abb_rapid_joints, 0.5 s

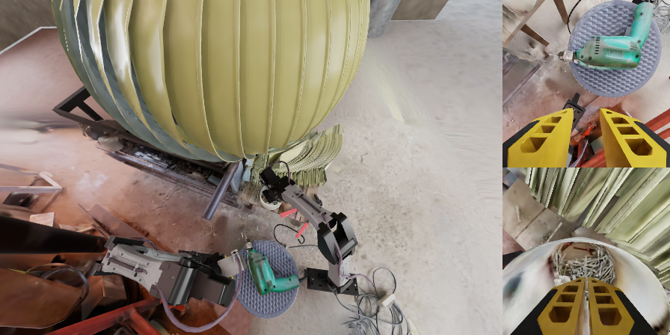R joints 40 119 95 -53 3 4, 349 -22 66, 20 12 -97, 58 -81 2, 1. L joints -97 61 71 -85 -11 -37, 8 123 214, 16 -27 -95, -85 -52 1, 30. Camera 53 5 887, 48 11 -87, 12 -99 -6
T_ROB_R: MoveAbsJ [40.1,119.2,95.4,-53.1,2.8,4.3], vmax, fine, tool0;
T_ROB_R: g_MoveTo 1.1;
T_ROB_L: MoveAbsJ [-97.4,61.4,70.6,-84.8,-10.9,-37.4], vmax, fine, tool0;
T_ROB_L: g_MoveTo 29.7;

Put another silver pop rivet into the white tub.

T_ROB_R: MoveAbsJ [39.7,118.0,93.0,-50.0,1.6,4.2], vmax, fine, tool0;
T_ROB_R: g_MoveTo 0.0;
T_ROB_L: g_MoveTo 30.3;
